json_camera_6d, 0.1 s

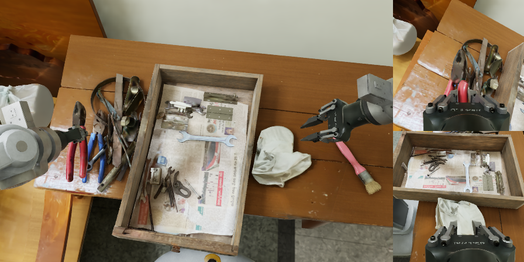R 253 5 831, -50 27 82, 10 -92 37, 30. L -289 8 888, 10 -11 99, 93 -33 -14, 22. Camera 951, 0 -36 -93
{"right": {"position": [0.253, 0.005, 0.831], "rotation": [-0.858, -0.269, -0.437, 0.102, -0.924, 0.368], "gripper": 0.030}, "left": {"position": [-0.289, 0.008, 0.888], "rotation": [-0.344, -0.937, -0.066, 0.933, -0.333, -0.135], "gripper": 0.022}}

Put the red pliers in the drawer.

{"right": {"position": [0.253, 0.005, 0.831], "rotation": [-0.858, -0.270, -0.437, 0.104, -0.924, 0.368], "gripper": 0.030}, "left": {"position": [-0.286, 0.007, 0.886], "rotation": [-0.343, -0.937, -0.069, 0.933, -0.331, -0.139], "gripper": 0.000}}
